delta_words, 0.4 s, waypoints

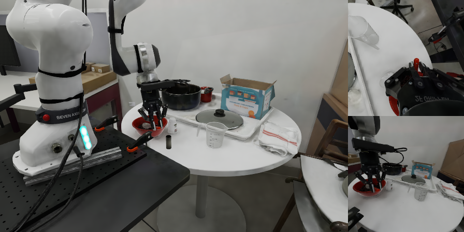R -71 402 799, 21 90 -39, -88 0 -47, 26. Camera 482, 0 40 91, 100 0 0

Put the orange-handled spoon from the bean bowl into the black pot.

R right 1 up 21 near 2 tipaway 0 close 26
